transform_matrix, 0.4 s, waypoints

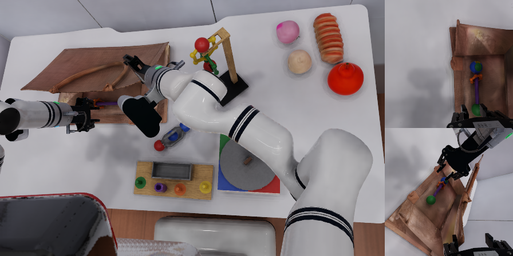R 451 98 193, 45 65 -62, 48 41 78, 54. L 370 253 105, 29 -1 -96, 96 0 29, 27. Camera 134 -204 831, 25 23 -94, 5 -97 -22
right matrix: -0.754 0.481 0.448 0.451 0.644 0.405 0.649 0.098 0.130 0.778 -0.615 0.193; gripper: 0.054
left matrix: 0.001 0.957 0.289 0.370 1.000 0.002 -0.010 0.253 -0.010 0.288 -0.957 0.105; gripper: 0.027

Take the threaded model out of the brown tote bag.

right matrix: -0.751 0.501 0.429 0.468 0.643 0.412 0.645 0.097 0.147 0.761 -0.632 0.212
left matrix: 0.001 0.939 0.343 0.387 1.000 0.000 -0.002 0.255 -0.001 0.343 -0.939 0.094; gripper: 0.026
